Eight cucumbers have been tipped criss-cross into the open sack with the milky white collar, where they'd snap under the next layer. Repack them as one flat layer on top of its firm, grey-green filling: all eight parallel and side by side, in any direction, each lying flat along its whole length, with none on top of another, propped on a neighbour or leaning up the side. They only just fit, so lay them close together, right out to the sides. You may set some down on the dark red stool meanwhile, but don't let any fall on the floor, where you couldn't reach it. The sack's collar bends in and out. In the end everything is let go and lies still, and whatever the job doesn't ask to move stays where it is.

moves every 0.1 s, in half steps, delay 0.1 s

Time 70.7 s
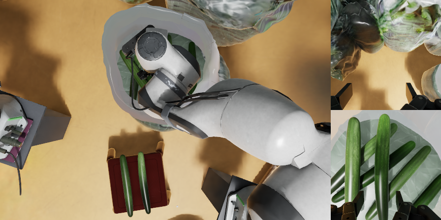C586 R505731293506600506578492562058e561590222 L387637338514589544594502466088e354587191

R479592530502502499500
R479604532
R486604531
R489586527
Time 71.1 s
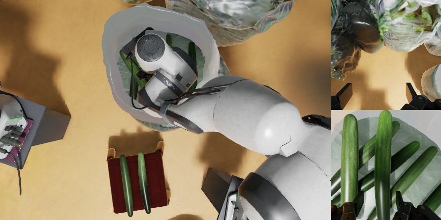C586 R504739294505600506578492562058e560595224 L387637338514589544594502466088e354587191

R492566526
R491542524
R490526522
R491516519
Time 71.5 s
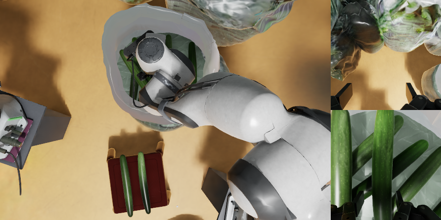C586 R504748295505600506578493562058e557601228 L387637338514589544594502466088e354587191

R491514518
R492514517
R494514516
R495514513502500499460
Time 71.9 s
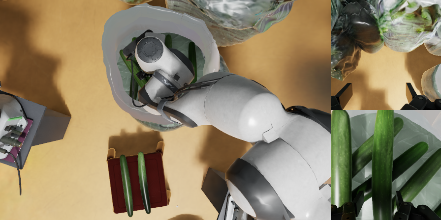C586 R504748296505600507578492562058e557602228 L387637338514589544594502466088e354587191

R497512508500500500460
R498508505500500500460
R499502503500500500460
R500498500500500500464
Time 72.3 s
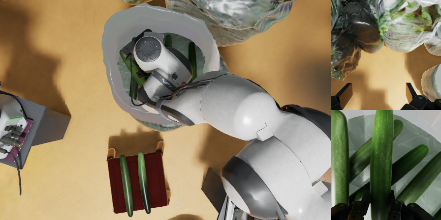C586 R503750297506600507578491561032e556603229 L387637338514589544594502466088e354587191

R499498498500500500468
R499498498500500500468
R499498498500500500468
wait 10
R499486498
R499474498
R508450494499508498490
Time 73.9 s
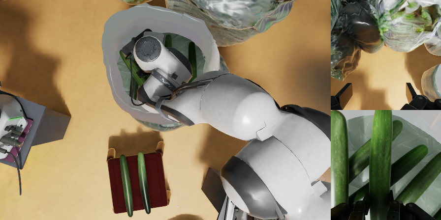C586 R503750297506600507578491562032e556603228 L387637338514589544594502466088e354587191

R515426491499514498490
R551432481497536493490
R584446472495554489490
R609464464495566485490
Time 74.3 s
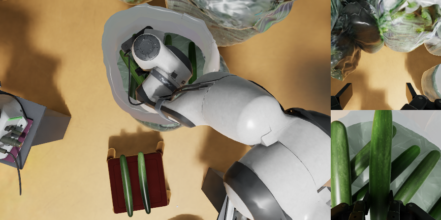C586 R505743298508599508585489551032e556600226 L387637338514589544594502466088e354587191

R620478459497572484490
R622484459499572483490
R617482457500570485490
R599494461499556487490
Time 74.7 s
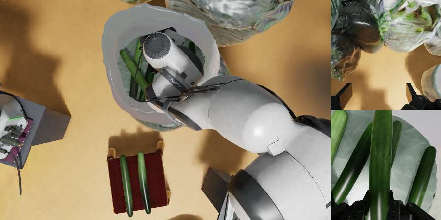C586 R519743296517598505596483523032e557596224 L387637338514589544594502466088e354587191

R583504466498546490490
R557510471497530495490
R537514476496518497490
R520508482497510499490
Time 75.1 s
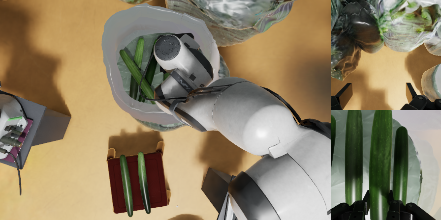C586 R531745293523597502597477502032e557594223 L387637338514589544594502466088e354587191

R509504487496506502490
R505502491
R505500491
R506500493
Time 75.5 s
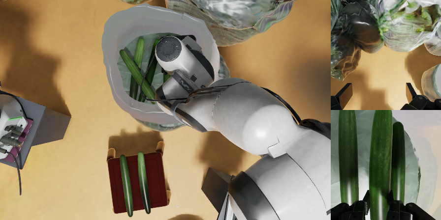C586 R532746292523597501597477500032e557594223 L387637338514589544594502466088e354587191

R506500493
R506498493
R505498496
R503498496
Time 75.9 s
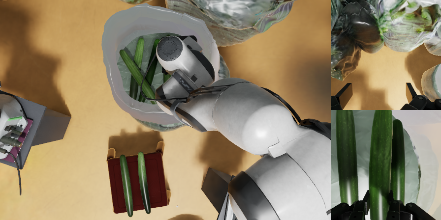C586 R532746291523597500597477498032e557594223 L387637338514589544594502466088e354587191

R502496499
R500496500
R500496500
R500496500
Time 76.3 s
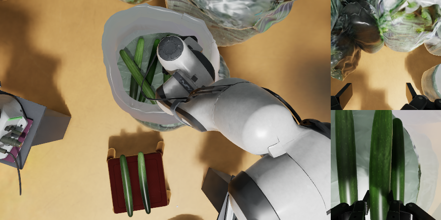C586 R532746291523597499597477499032e557594223 L387637338514589544594502466088e354587191

R500496500
R500496500
hold
hold
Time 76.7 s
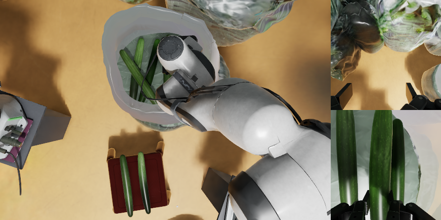C586 R532746291522597500597478499032e557594223 L387637338514589544594502466088e354587191

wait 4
R502508499
R504516500
R509528500
R512536501
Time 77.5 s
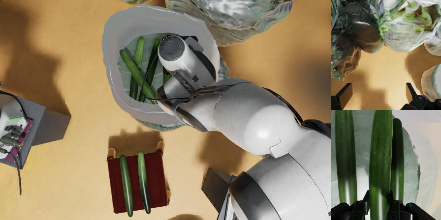C586 R533746291522598499598478499032e557594223 L387637338514589544594502466088e354587191

R510544502
R508548503
R505544506
R503540507
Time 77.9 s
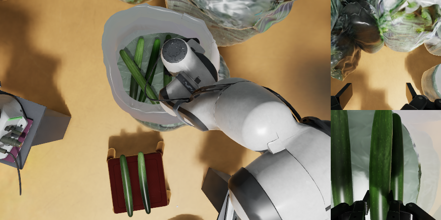C586 R535750290522598499598478499032e557596224 L387637338514589544594502466088e354587191

R501530511
R499522512
R498516514
R498514514
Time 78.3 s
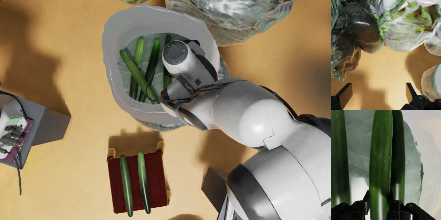C586 R535753289521598499598479499032e557597225 L387637338514589544594502466088e354587191

R498514514
R498514514
R499514512501500497514
R501512511501500497509
R501508506501500497509
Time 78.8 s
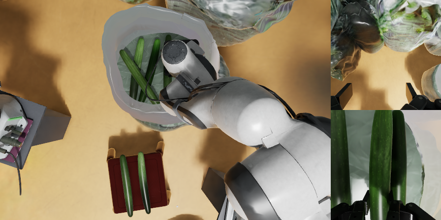C586 R535754291521598499598479499037e556598225 L387637338514589544594502466088e354587191

R502504504
R504504498
R505502496
R504502494
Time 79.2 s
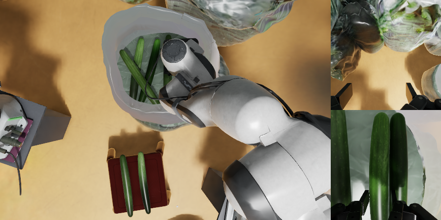C586 R535754292522598499598478499041e556599226 L387637338514589544594502466088e354587191

R503500496
R501498497
R501498497
R501498497
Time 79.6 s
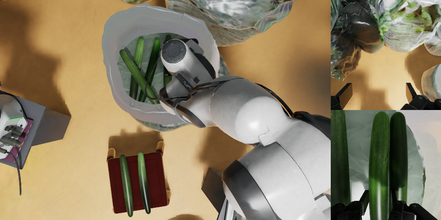C586 R535755292522598500598478500041e556599226 L387637338514589544594502466088e354587191

R498486496
R496474497
R486450498
R476428500
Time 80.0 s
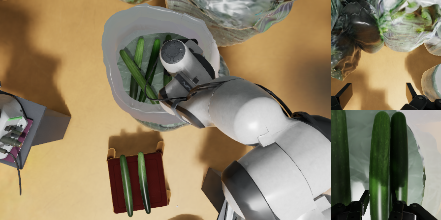C586 R534754291522597500597478500041e556599225 L387637338514589544594502466088e354587191

R445410506495502504500
R419402507493502510500
R406422506488504517500
R403446505483506521500
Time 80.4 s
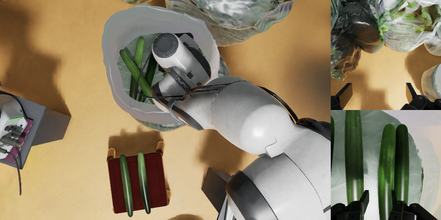C586 R525742294521598499598479500041e556595223 L387637338514589544594502466088e354587191

R426472502482506519511
R447488505484504518511
R469500504489502514508
R480506500490500511500
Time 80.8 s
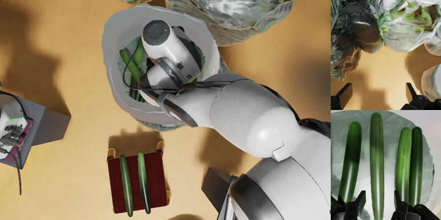C586 R517738294516599495599484498052e557594223 L387637338514589544594502466088e354587191

R486506498491500509500
R485504496493500508500
R485500496493500508500
R485498496493500508500
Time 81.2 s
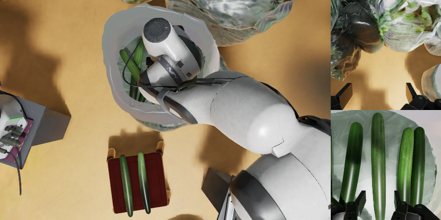C586 R517739295515599494599485498052e557595224 L387637338514589544594502466088e354587191

R489498496494498507500
R495500498
hold
hold
